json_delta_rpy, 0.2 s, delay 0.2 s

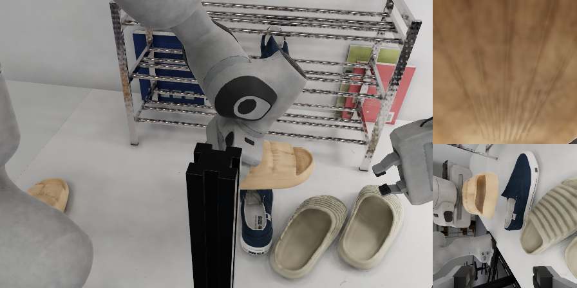R 325 -225 195, -27 85 -45, 14 -43 -89, 51. L 333 118 160, -15 54 -83, -97 -23 3, 76. Camera -225 4 704, 76 12 -64, 16 -99 0

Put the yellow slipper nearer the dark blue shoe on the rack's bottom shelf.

{"right": {"grip": 0.67}, "left": {"position": {"x": 5.9, "y": -15.0, "z": 3.3}, "rotation": {"roll": 0.4, "pitch": -0.1, "yaw": -4.9}, "grip": 0.45}}
